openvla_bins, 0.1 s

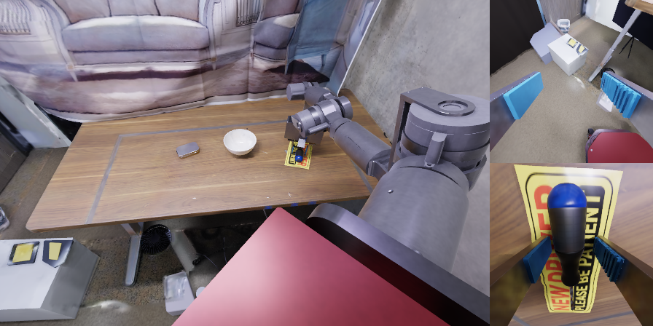R 235 -49 1012, 0 66 75, -96 -20 18, 54. L -606 501 493, -55 11 83, 64 -57 51, 74. Base. Head -49 49. Camera 747, 0 -66 -75

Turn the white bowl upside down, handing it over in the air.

127 126 121 125 129 130 185 129 128 130 127 129 129 255 128 128 128 128 128
